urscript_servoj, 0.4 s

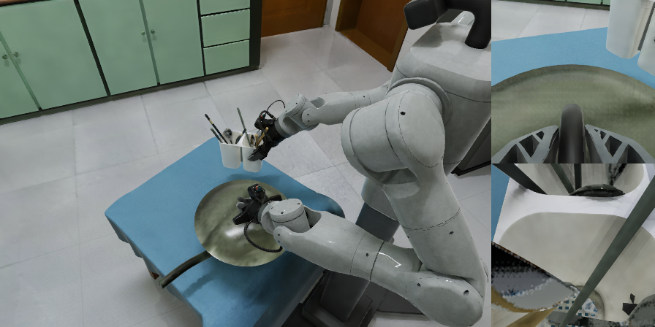R joints -69 -64 36 -94 56 42 -31, 452 -14 174, 56 28 -78, 45 -89 0, 77. L joints 134 -84 -100 -123 2 21 -24, 306 206 214, 78 -24 -58, -28 -96 2, 16. Camera -91 651 1002, 46 -52 -72, -75 -66 0
servoj([-1.1975, -1.1188, 0.6342, -1.6369, 0.9697, 0.7345, -0.5337]) # right
rq_move(7) # right
servoj([2.3452, -1.4703, -1.7495, -2.1446, 0.0314, 0.3709, -0.4104]) # left
rq_move(202) # left

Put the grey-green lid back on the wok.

servoj([-1.0381, -1.0146, 0.5090, -1.6746, 0.9628, 0.7773, -0.3417]) # right
rq_move(140) # right
servoj([2.4079, -1.3674, -1.9274, -2.1233, -0.0805, 0.2875, -0.5633]) # left
rq_move(255) # left
